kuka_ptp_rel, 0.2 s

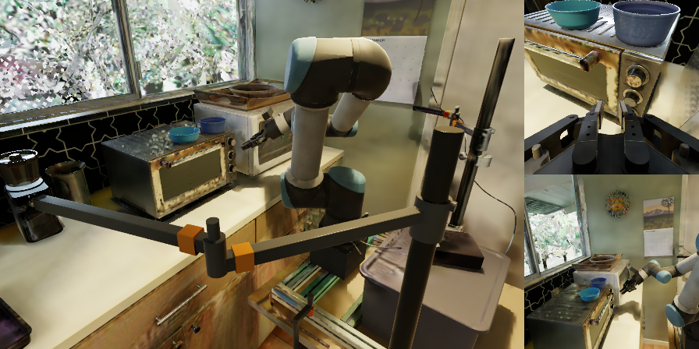R joints -228 -111 147 -136 -34 -78, 444 13 221, 68 48 -55, 57 -82 0, 22. Camera -422 823 642, 63 -65 -42, -72 -69 0

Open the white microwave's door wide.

PTP_REL {A1 -0.13, A2 0.14, A3 -0.05, A4 -0.25, A5 -0.10, A6 0.22}
GRIP(22.0)
